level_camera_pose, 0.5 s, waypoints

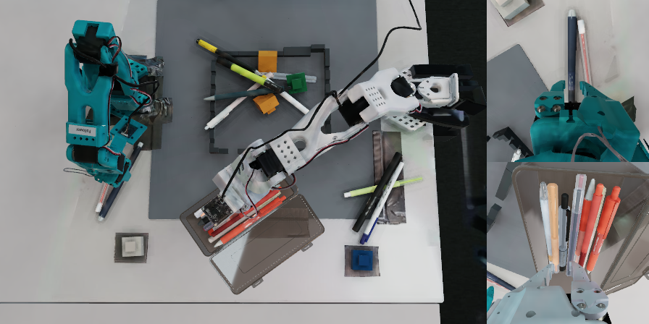R -53 814 58, -41 88 -25, 62 6 -79, 16. L -238 824 112, -3 100 -2, -89 -1 46, 18. Camera 863, -4 99 16, 100 4 0
R487703265459588475562506421016 L441706278497600498411499546018

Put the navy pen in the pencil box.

R487697264457586473561506421015 L440706278497600498411499545018
